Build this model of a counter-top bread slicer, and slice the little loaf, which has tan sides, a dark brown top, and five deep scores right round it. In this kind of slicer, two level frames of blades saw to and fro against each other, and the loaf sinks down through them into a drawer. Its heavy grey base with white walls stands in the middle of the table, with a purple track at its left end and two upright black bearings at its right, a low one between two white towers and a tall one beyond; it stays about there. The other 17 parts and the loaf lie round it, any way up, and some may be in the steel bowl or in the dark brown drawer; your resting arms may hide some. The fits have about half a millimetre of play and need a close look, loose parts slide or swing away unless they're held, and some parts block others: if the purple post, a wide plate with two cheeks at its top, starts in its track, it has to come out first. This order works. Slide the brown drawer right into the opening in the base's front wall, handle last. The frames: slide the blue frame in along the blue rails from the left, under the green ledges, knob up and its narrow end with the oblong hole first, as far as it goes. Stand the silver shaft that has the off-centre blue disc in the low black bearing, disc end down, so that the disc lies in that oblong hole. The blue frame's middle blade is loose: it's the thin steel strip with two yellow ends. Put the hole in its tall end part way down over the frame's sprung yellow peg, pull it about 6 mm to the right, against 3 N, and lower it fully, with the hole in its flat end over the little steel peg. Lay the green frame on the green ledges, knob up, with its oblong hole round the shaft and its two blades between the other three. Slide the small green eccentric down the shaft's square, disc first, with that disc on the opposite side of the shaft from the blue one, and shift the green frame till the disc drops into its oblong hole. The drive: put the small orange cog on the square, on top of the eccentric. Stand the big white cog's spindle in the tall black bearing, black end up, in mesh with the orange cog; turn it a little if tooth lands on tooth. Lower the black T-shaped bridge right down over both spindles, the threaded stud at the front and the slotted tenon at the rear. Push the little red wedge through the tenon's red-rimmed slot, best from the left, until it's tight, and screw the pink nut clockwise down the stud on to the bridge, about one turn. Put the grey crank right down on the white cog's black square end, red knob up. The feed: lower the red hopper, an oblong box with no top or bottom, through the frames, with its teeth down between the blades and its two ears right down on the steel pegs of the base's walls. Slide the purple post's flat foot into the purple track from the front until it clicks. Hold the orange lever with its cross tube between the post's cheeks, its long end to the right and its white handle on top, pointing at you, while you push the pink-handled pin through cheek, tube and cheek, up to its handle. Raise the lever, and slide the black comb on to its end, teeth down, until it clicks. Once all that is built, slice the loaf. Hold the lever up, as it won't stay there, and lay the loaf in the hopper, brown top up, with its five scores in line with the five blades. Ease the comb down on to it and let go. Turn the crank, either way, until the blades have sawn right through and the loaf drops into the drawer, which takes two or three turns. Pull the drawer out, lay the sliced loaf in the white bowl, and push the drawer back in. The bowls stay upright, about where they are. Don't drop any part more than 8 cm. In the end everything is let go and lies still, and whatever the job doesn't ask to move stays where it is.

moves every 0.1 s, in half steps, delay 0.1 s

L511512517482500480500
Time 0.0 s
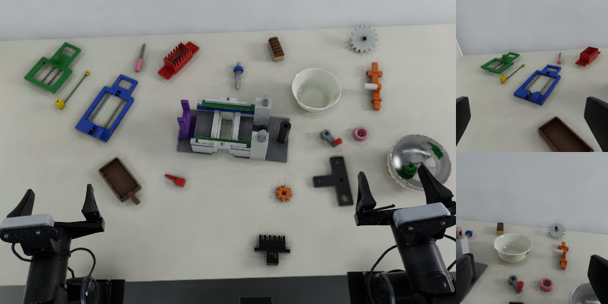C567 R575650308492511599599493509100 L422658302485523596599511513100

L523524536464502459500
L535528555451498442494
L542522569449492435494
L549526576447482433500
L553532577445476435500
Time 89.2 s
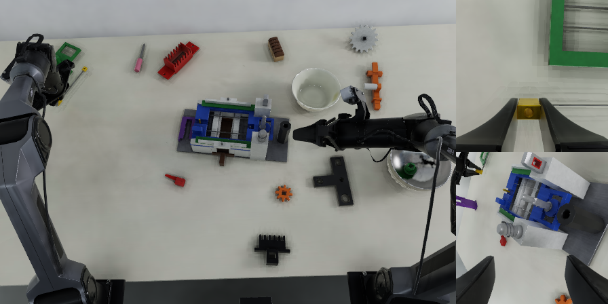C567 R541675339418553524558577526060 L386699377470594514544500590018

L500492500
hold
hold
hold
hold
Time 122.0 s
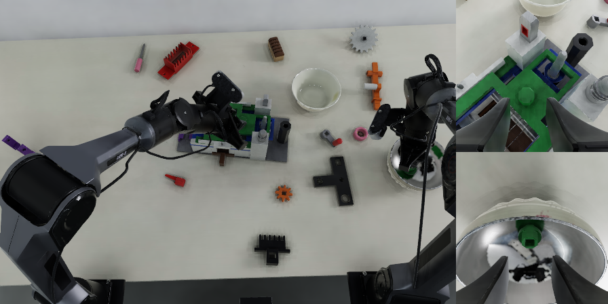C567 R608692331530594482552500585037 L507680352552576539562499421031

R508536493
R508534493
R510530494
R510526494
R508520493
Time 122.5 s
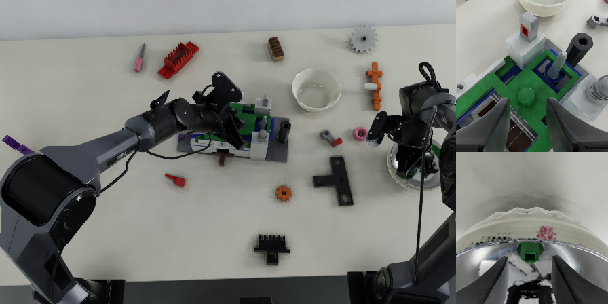C567 R609698331530593482551500586037 L507680352552576539562499421031

R506520493
R508522493
R508522493
R506518493
R503512495
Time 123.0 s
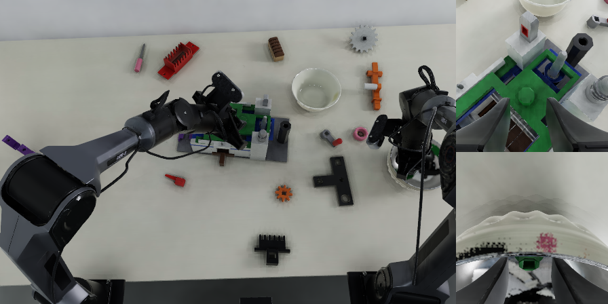C567 R610701330530594482551500586037 L507680352552576539562499421031

R501510494
R501508496
R501508494
R503508495
R503506497
R500504498
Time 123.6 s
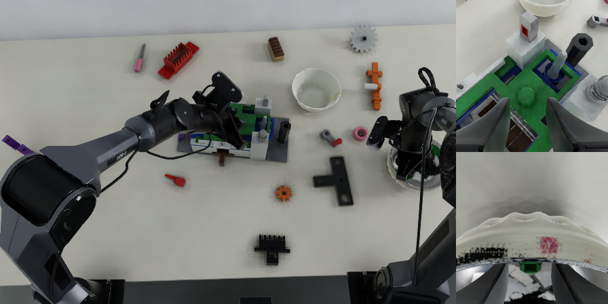C567 R610702330530594482552500585037 L507680352552576539562499421031

hold
hold
hold
R500500500498498500464
R500500500498498500464
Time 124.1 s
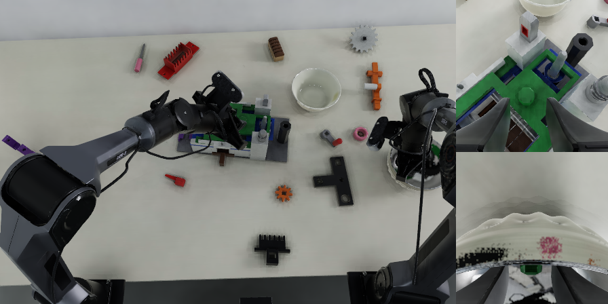C567 R610702329530594482553500585029 L507680352552576539562499421031

R500500500500500500479
R500500500500500500484
R500500500500500500484
R500500500500500500484
R500492500
R500484500
R500464500
R500446500
R500452502
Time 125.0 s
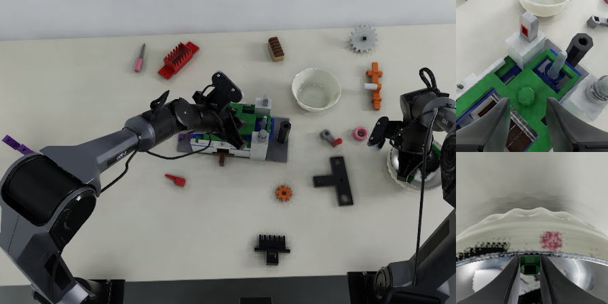C567 R610700329530593481552500585017 L507680352552576539562499421031

R498470502
R498484502
R498488502
R497488503
R497488503
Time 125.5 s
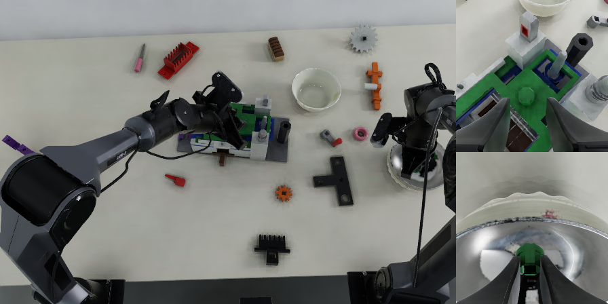C567 R610697329531593481552500585017 L507680352552576539562499421031

R499490504
R500494502
hold
hold
hold
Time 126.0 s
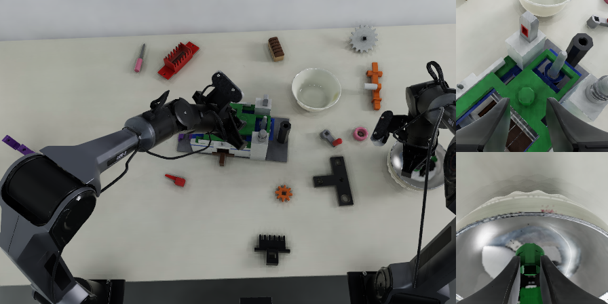C567 R610695329530594482553500585017 L507680352552576539562499421031

hold
R468472507511528506490 L495490487483490486510
R433442514520554511490 L490478473464478469510
R406426518530578515490 L485470464450470456515
R393428520531584515490 L488466461446468449510
R391446521527588516490 L489464459444468447515
R391460523525588518490 L491464457447468445511
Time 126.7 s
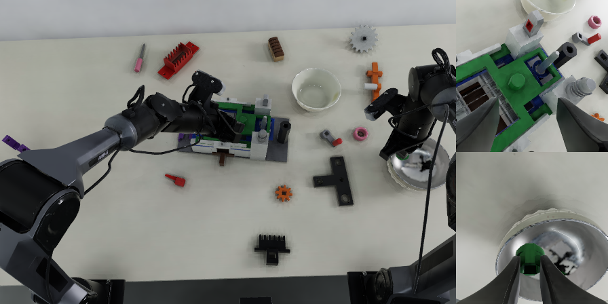C567 R597683333517598488582493557017 L503676347562572530570466437052

R390474525521590517490 L491462459447468443505
R390480525518592518490 L490462461449468442500
R392484527512592519490 L495470474466480460500
R392486527508594520490 L503480488482490478500
R391486529504594519490 L505488497494498490500
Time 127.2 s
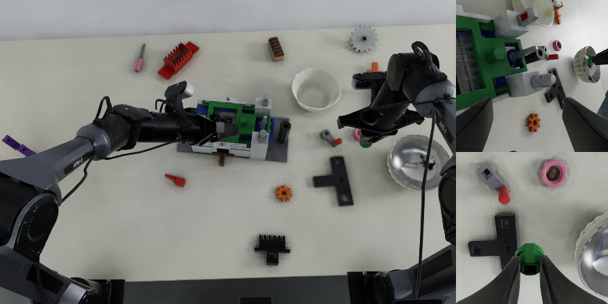C567 R576677338501600496600499497017 L500671339578558524563429469060

R392490527498594520490 L505494497
R392494527493592521490 L504494499
R392496527489592520490 L504496499
R390494527487592522490 L502496498
R390494527485592521490
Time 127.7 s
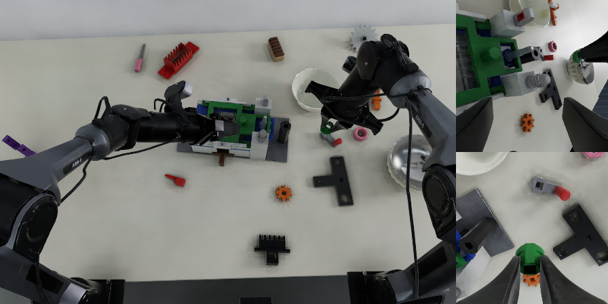C567 R555674344486599500578511438017 L501670339579557524561427471060

R392492527481592520490
R391492529479592520490
R393490530477592522490
R394490528475590521490
R409502523476576517490
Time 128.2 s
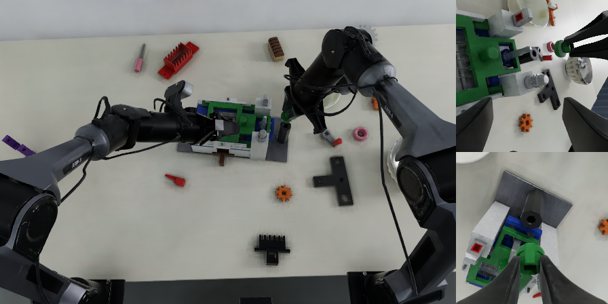C567 R534671349473596502524509403017 L501670339579556524561426471060

R424514518479562514490
R453518508486538509490
R476514505493520505490
R489508506500508502490
R492508507
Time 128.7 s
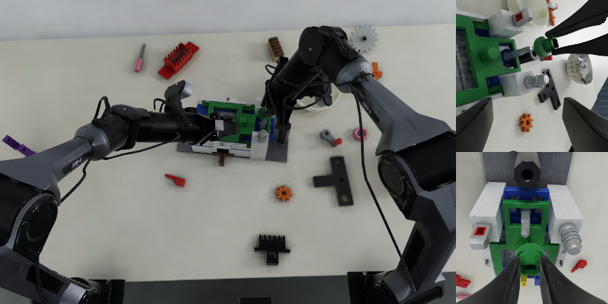C567 R523672350467594500492498400017 L501670339579556524561426471060

R492508507
R493508505
R493508505
R496506501
R498504500
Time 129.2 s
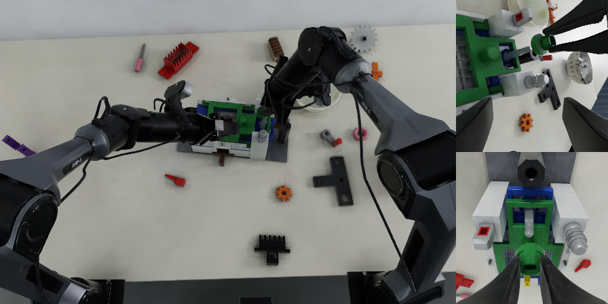C567 R522672351467594502491499400017 L501670339579556524561426471060

hold
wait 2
R502508500498496500490
R504512501498492500490
R506516501498490500490
R504510501500490500490
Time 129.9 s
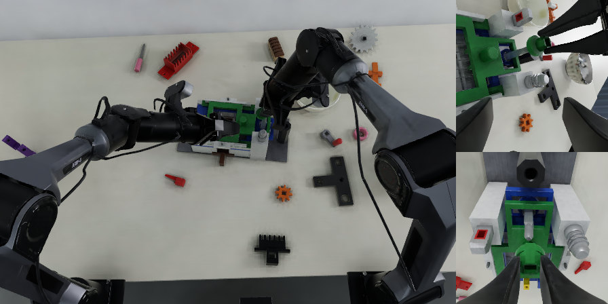C567 R522674351467594500492498400017 L501670339579556524561426471060

R506502501
R506498501
R506498501
R506498501
R506498501
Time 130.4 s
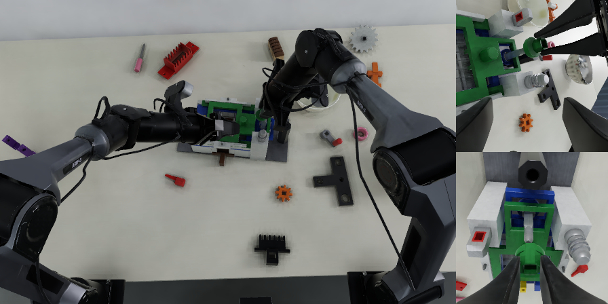C567 R522675351467594500495498400017 L501670339579556524561426471060

R504498501
hold
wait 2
R504498501
R506498499500496500490
R504498499
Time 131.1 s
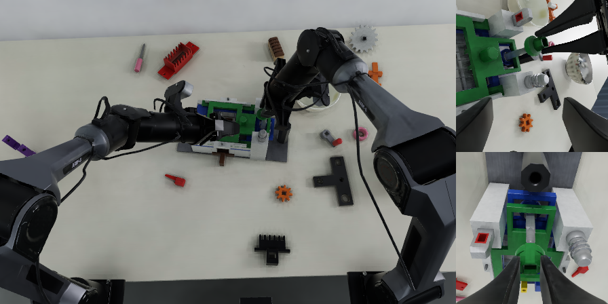C567 R523675352467594500496498400017 L501670339579556524561426471060

hold
R501498496
R501498496
R501498496
hold
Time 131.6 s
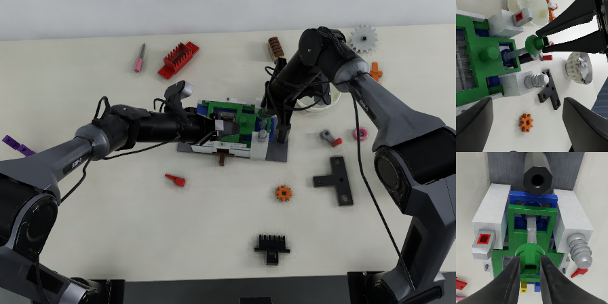C567 R523675352467594500497499400017 L501670339579556524561426471060

hold
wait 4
R500498500500498500490
hold
hold
R500510500
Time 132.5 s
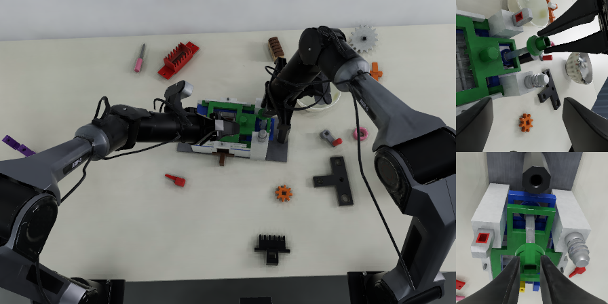C567 R523674351467594499498498400017 L501670339579556524561426471060

R500516500
R500524500
R500530500
R498534502
R498536502
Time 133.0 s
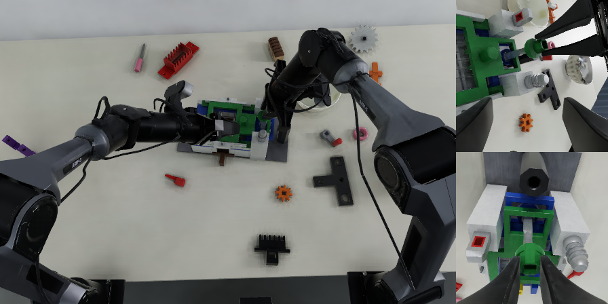C567 R523676351467594498499498400017 L501670339579556524561426471060

R498540502
R498546500
R498538500
R498536500
R496534499
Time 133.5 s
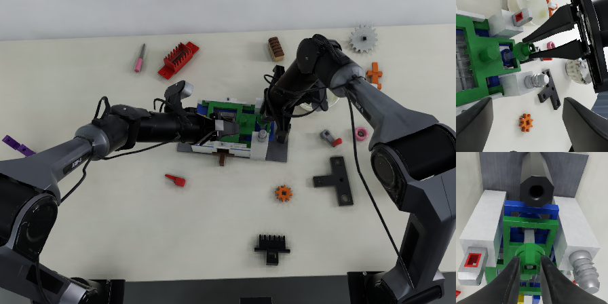C567 R523681351466594499498498400017 L501670339579556524561426471060

R497536497
R498536498
R498530498
R498528498
R497530497
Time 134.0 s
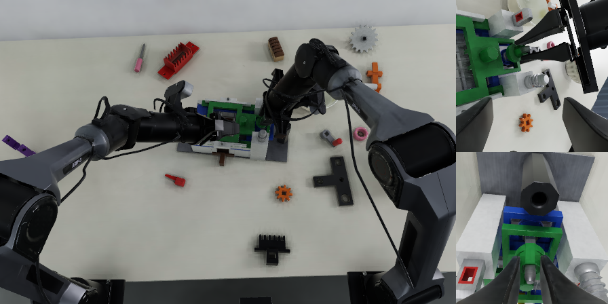C567 R523685352466594499498498400017 L501670339579556524561426471060

R497532497
R499528496
R499522496
R499516496
R499516496
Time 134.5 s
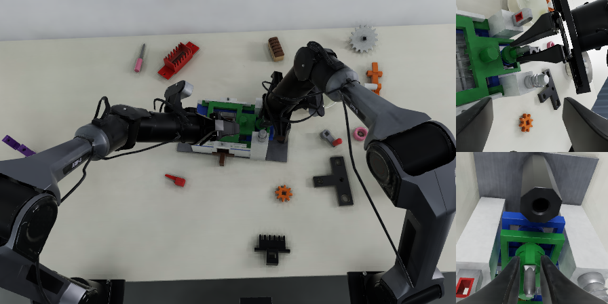C567 R522687352466594499498498400017 L501670339579556524561426471060

R499516496
R499516496
R498512498
R500508498
R500504498
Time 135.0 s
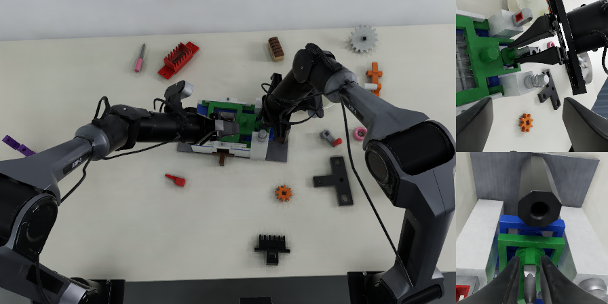C567 R522688351466594498498498400017 L501670339579556524561426471060

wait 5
R502500500500500500514
R502498498500500500513
R500498498500500500510
R500492502
R503472505
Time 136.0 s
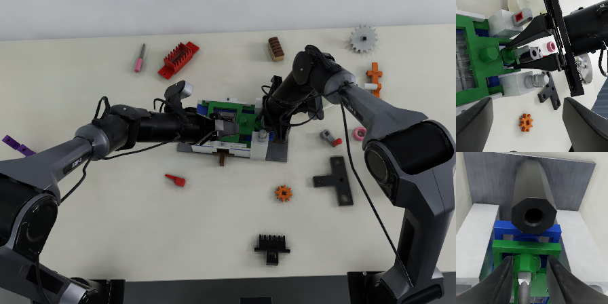C567 R523690350467594497498496400028 L501670339579556524561426471060

R509454504
R529446488508486493500
R547440473513472487500
R559462445520450476512
R564490422523432468512
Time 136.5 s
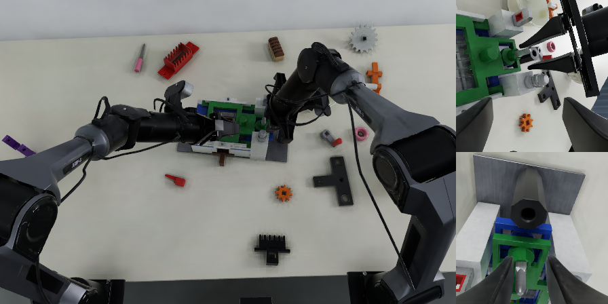C567 R527685348471596498507501400031 L501670339579556524561426471060

R552510411526420465514
R535514416528414467508
R515516423529412472515
R503516429526412475512
R493520431526410477506
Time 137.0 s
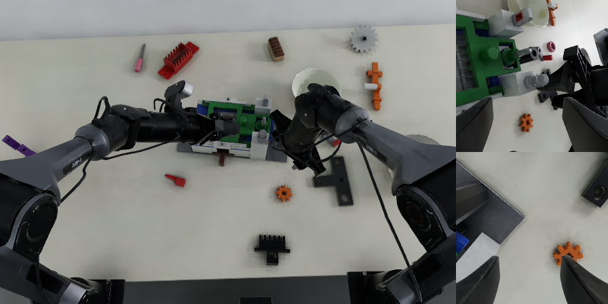C567 R537689328494600501561504421055 L501670339579556524561426471060

R488520432523410478500
R486522433523410480500
R484522435522410482500
R486510462516438491500
R488496489511468498500
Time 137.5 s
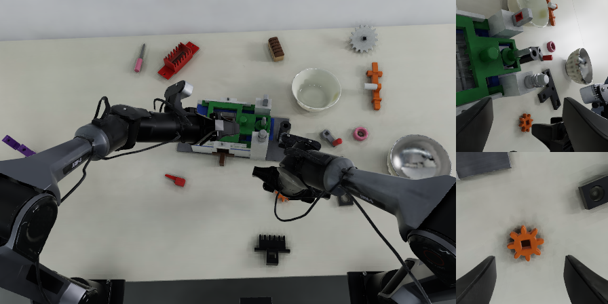C567 R536696312506599513596498472058 L501670339579556524561426471060

R492486507508490502500
R492484508505498503500
R494486509
R494486509
R494488507
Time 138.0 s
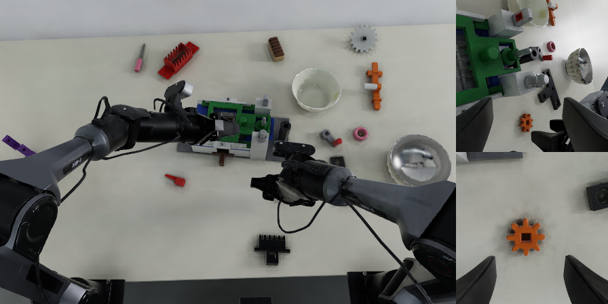C567 R535696311505599515598498481058 L501670339579556524561426471060

R494492507
R495494505
R497496505
R497498503
hold
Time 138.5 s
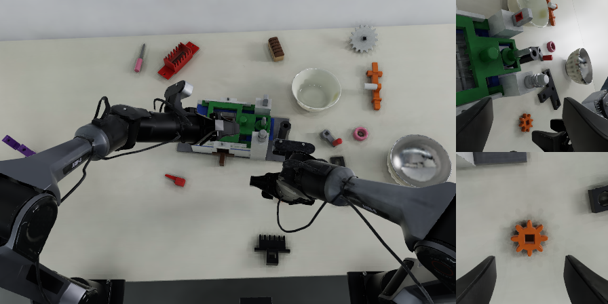C567 R534695312504599517598499481058 L501670339579556524561426471060

hold
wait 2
R502510500500476500500
R503518503500454500500
R505526503500436500500
R508532502500432500500
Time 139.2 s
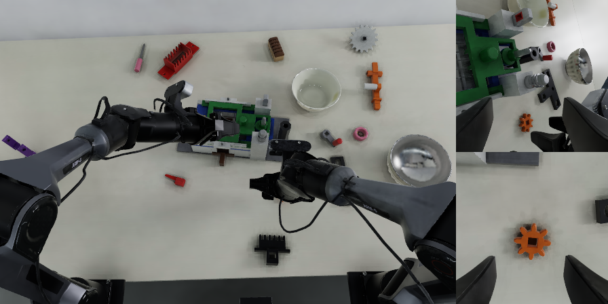C567 R534696313501598518600499496058 L501670339579556524561426471060

R506548501498452500500
R503562503498474500500
R502558502498492500500
R503548503
R504530501
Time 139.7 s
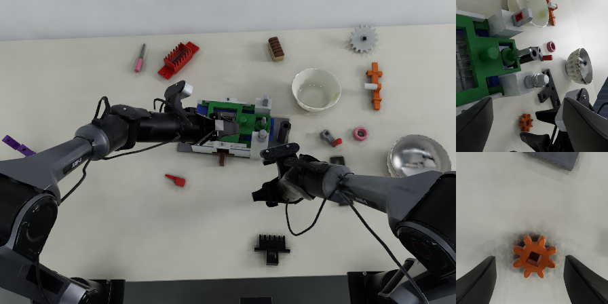C567 R533704315496598517597500523058 L501670339579556524561426471060

R507518497
R509512496
R510510494
R510510494
R509510496
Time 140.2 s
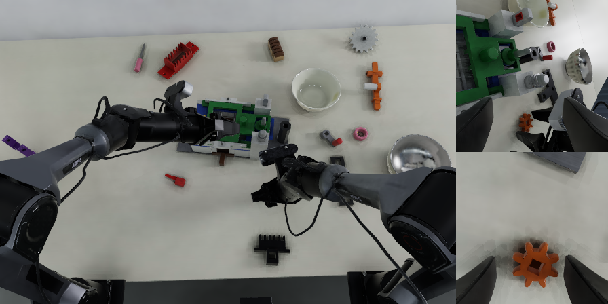C567 R533706315496598518597500523058 L501670339579556524561426471060

R507508495
R505506497
hold
hold
hold
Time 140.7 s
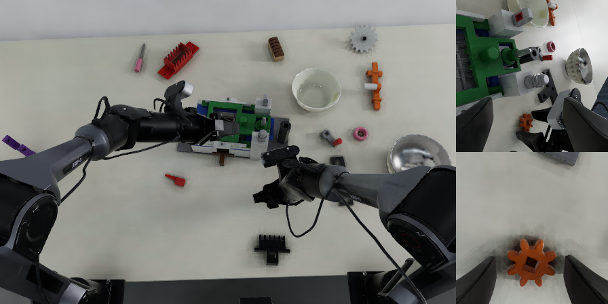C567 R534707314497598517597499523058 L501670339579556524561426471060

hold
R500500500500500500460
R500500500500500500460
R500500500500500500460
R500500500500500500462
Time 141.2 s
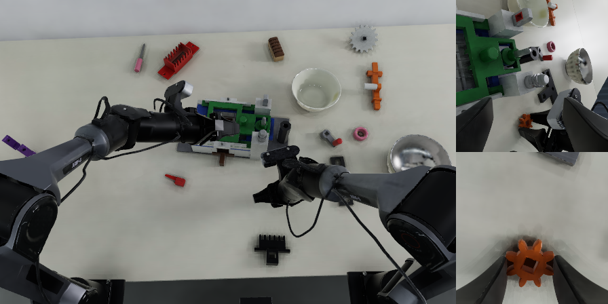C567 R534707314497598517597499522039 L501670339579556524561426471060

R500500500500500500462
R500500500500500500462
R500492500
R500484500
R500464500
R500446500
R498454502
R496470501
